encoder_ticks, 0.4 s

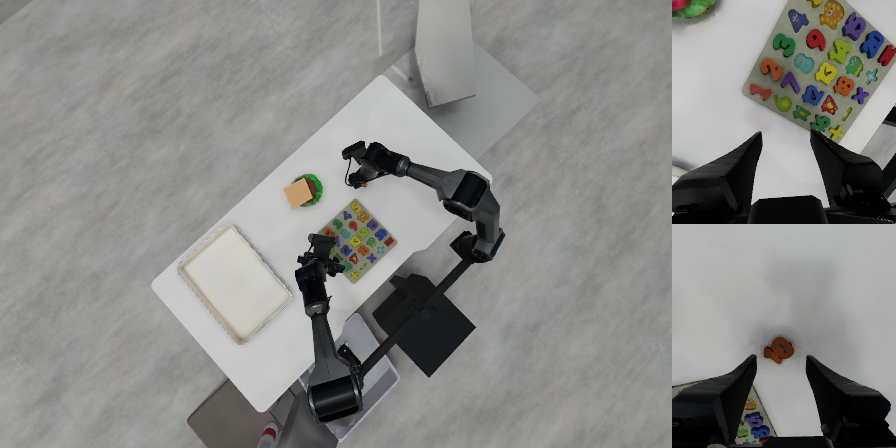R joints 16 127 -98 -1 66 31, 424 -181 41, 0 0 -100, -25 -97 0, 59. L joints -28 102 -65 -12 49 36, 302 120 83, 5 -19 -98, -81 -58 7, 60. Camera 290 79 943, 9 -8 -99, -66 -75 0
2229,3487,931,2034,2802,2404,59,1733,3212,1314,1916,2609,2457,60

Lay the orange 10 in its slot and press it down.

2234,3490,923,2037,2803,2409,60,1882,3066,1489,1807,2578,2570,60
